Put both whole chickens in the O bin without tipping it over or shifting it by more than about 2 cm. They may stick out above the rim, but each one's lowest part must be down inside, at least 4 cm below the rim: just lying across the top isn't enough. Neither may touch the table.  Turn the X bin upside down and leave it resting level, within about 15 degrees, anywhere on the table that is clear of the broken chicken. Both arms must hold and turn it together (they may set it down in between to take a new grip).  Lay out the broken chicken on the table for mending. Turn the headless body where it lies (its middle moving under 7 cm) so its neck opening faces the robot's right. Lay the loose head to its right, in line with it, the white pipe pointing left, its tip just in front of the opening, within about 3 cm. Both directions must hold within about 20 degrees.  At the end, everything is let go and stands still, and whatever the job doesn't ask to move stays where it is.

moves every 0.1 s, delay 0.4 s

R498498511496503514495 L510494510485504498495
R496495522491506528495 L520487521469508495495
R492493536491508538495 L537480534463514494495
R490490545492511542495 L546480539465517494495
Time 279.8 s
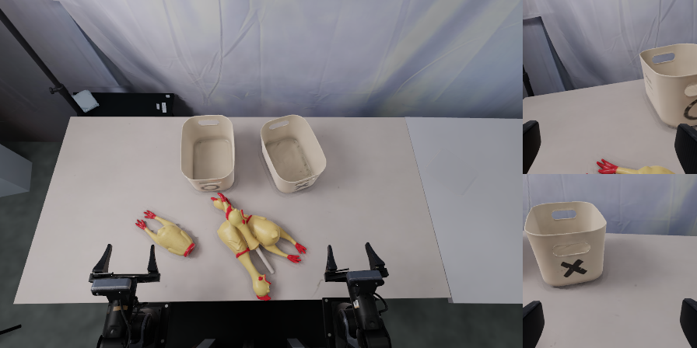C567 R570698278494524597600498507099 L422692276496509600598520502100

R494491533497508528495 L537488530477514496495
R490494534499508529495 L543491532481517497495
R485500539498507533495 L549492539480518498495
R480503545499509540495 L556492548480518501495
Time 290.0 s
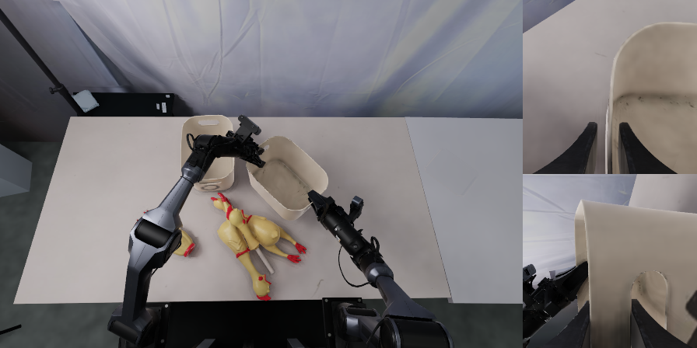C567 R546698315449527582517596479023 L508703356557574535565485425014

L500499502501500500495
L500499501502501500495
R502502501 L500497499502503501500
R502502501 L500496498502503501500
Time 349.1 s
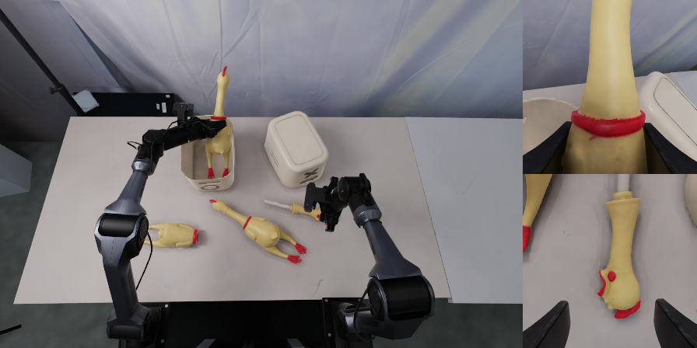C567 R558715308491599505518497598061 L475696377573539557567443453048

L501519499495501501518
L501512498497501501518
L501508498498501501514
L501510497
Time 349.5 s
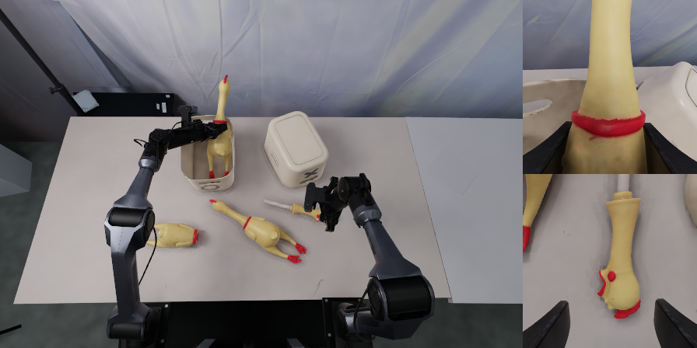C567 R558715308491599505518497598061 L474708381571545553568439460048

L500510497
L500510497
L501510497
L500510497
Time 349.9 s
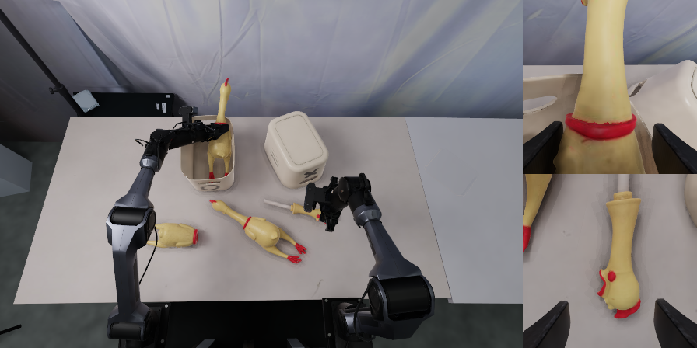C567 R558715308491599505518497598061 L474709381571546553568438461065

L500510497
L501486497
L500462497
L505456482501508510500
L508457467504514518500
L515477450508522528500
L520498439509527534500
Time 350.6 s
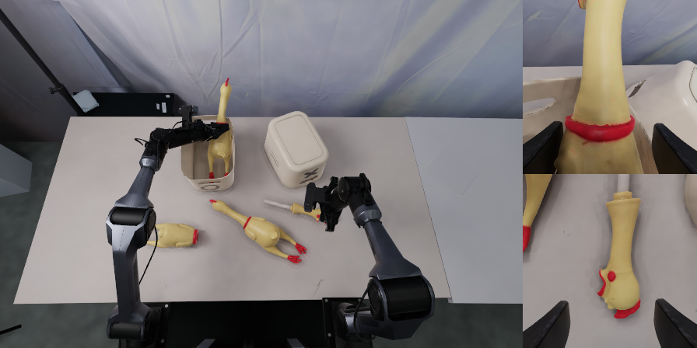C567 R558714308491599505518497598061 L475707381571546553569439461065

L522518433509530537500
L523528432509532538500
L521533432509533538500
L519534433510534537500
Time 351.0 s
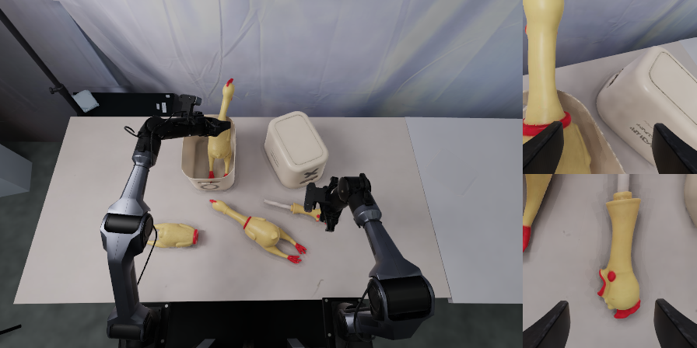C567 R558714308491599505518497598061 L478690371570556544571455445065

L516535434510535536500
L513535435510535536500
L509536436510536535500
L505537437509536535500
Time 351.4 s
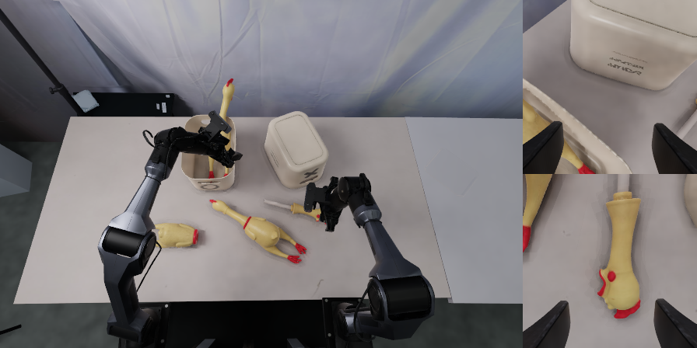C567 R558714308491599505518497598061 L488695348557578528555489417065

L501538440509537534500
L497539443508536534500
L492539445508537535500
L489539448508536535500
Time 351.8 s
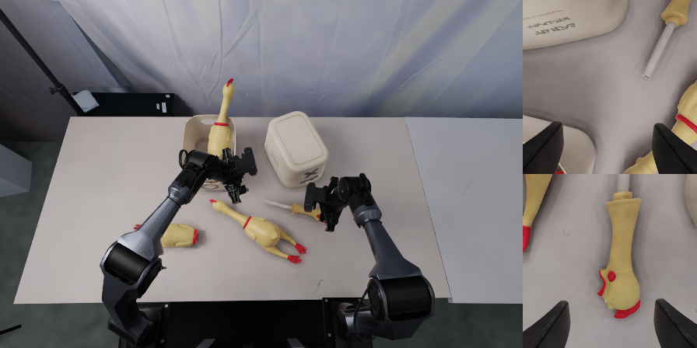C567 R558714308491599505518497598061 L496703326534592519516514402065

L489527467506525525500
L489516486503512514500
L490507499501504506500
L490505502501501504500
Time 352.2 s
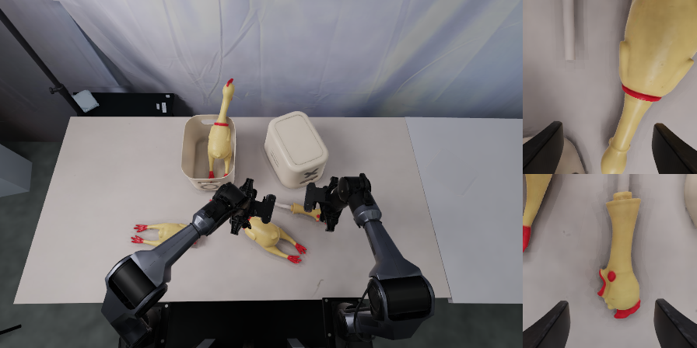C567 R558714308491599505518497598061 L498714305508598518467520408065

L491506502500500504500
L491506502500500504500
L491506502500500504500
L491506502500500504500
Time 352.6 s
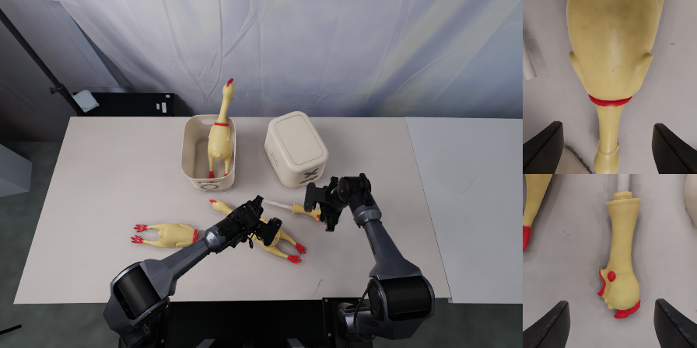C567 R558714308491599505518497598061 L498717299499598521450518415065

L491506502500500504500
L491506502500500504500
L491507502500500504500
L492506501500500504500
L494505500
L495505500
L496505500
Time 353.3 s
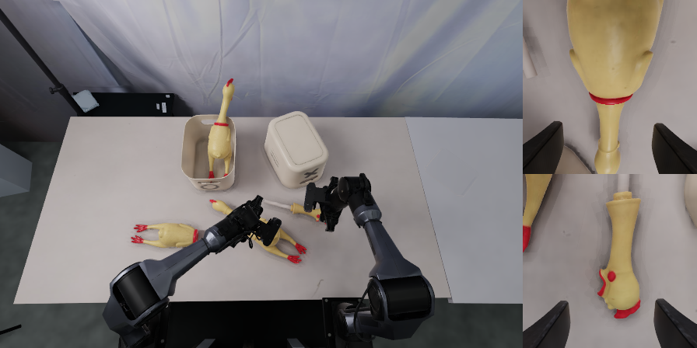C567 R558714308491599505518497598061 L497717299498598522450518416065

L496505500
L496505500
L496505500
L496505500
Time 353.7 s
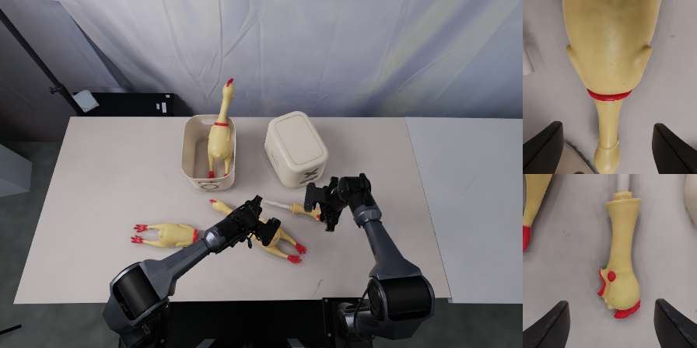C567 R558714308491599505518497598061 L496718299497597522449518416065

L497504500
L498503500
L499503500
L499502500
L499502500
L499502500
R496522505499501500494 L498518505502501494494
R492544510497503500494 L497535509504502488494
R490560513496504500500 L500543514506503483500
R490568513495505500500 L505540517507504481500
R492559508497504500500 L510532516506503485500
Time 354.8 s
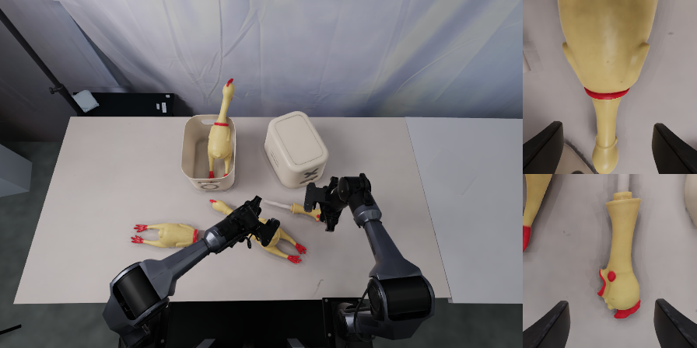C567 R558715308491599505518497598059 L495719299495597522449516416064

R495550504498503500500 L512527515504501490500
R497535500 L511521510502500495500
R499525498 L508515507501500497500
R500516497499501500460 L506507504501500497460
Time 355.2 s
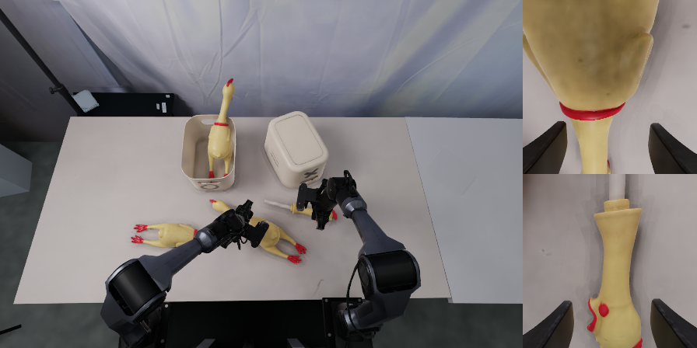C567 R554731312491600501520501598055 L492734301508596525449526418060

R501511497499501500460 L505502504501500497460
R501509497499501500460 L504502501500500498460
R501509496499501500478 L503502500500500499471
R502509496498500500482 L503502499500500499471
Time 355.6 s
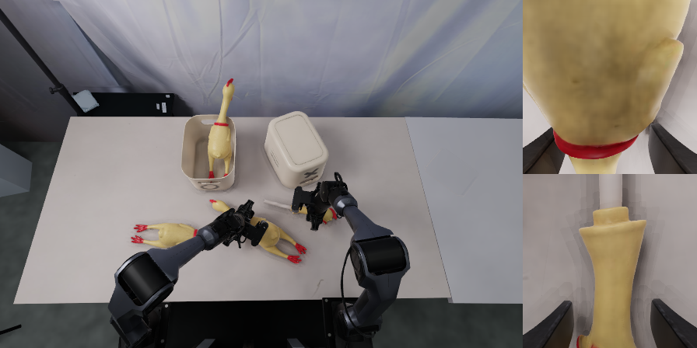C567 R553740313491600501521501598048 L494740304513595527450530419052

R502509496498500499482 L503502499500500499471
R502509496498500499482 L503502500
R501494495 L500480493499497497490
R499480495 L497458487498494495490
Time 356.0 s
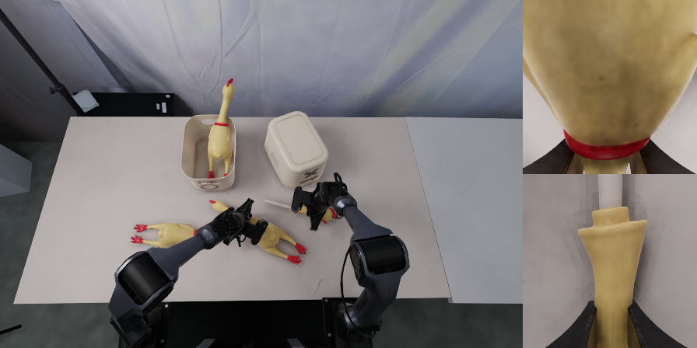C567 R553741313490600502522501598019 L494740305514595528451531419029

R500481496 L488440486496484488490
R501488498 L483431490495476482490
R502497499 L483433500495470477490
R502500499 L484437508496467476490
R502500499 L487441519497466477490
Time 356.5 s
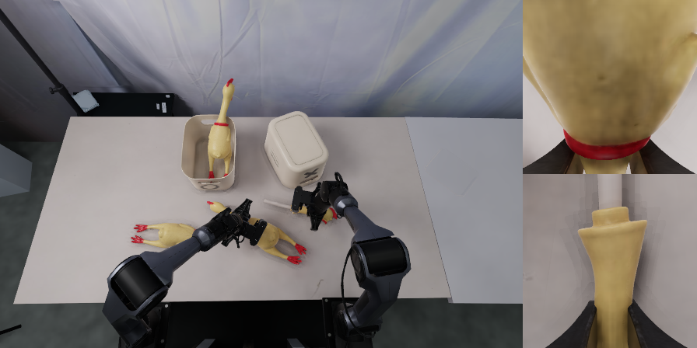C567 R552738313490600501522502598019 L492734303514595527454530417029

R503500500 L490443528499466477490
R503500500 L491443539501465478490
R502500500 L491443546503465478490
R482493492500498499490 L488444552504465478490
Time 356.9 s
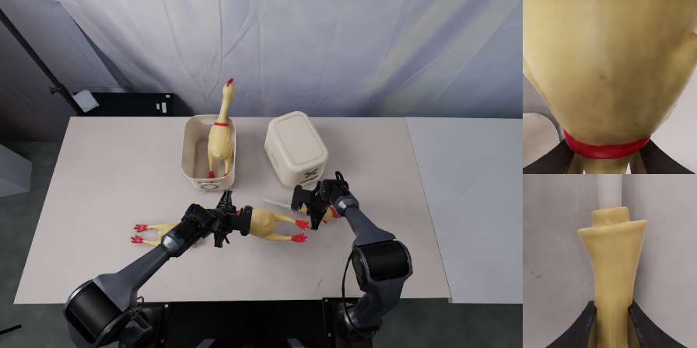C567 R552736313490599500522502598019 L486714302524593529489532406029

R461486484500496499490 L486446556504465478490
R445485478500494499490 L483450559505465479490
R440488476499494499490 L481455561504465479490
R440493476499494499490 L476459562505465480490
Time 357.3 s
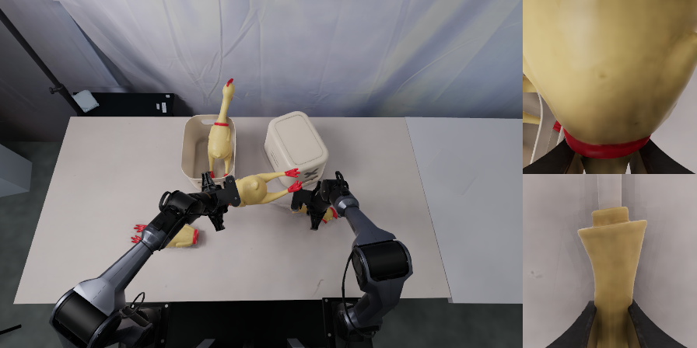C567 R551736312490599500522502598019 L481699315529587540533530410029

R440496476499494499490 L472460563506465479490
R441500475500494499490 L469464563507466479490
R442505474500494499490 L467467564507467478490
R443514474500494498490 L466476563506468476490
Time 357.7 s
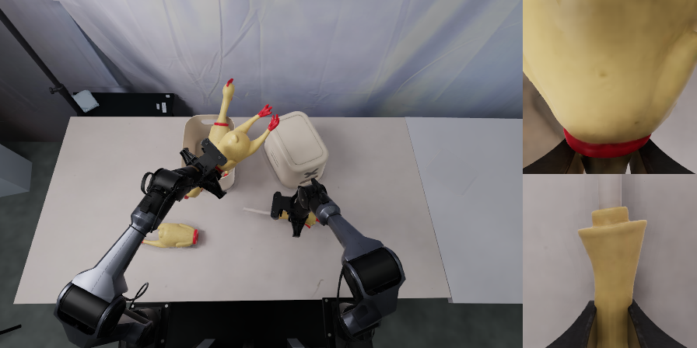C567 R533731305490599499514502599019 L475685334528579554571522433029

R443520475500494498490 L465484562506469475490
R464516485501497498490 L477488542505480482490
R484511495 L490487523506490490490
R498506504 L500484511507497496490
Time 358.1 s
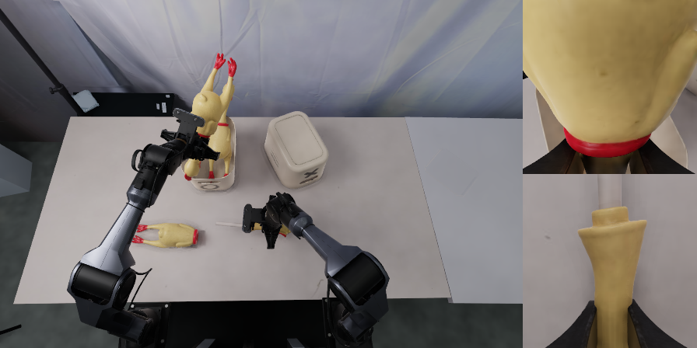C567 R511730296489599499505502600019 L464678354519572566594506467029

R501505506 L504481507507500497490
R501505505 L505481507507500498490
R501505505 L505481506507501498490
R501505505 L504482506507501498490
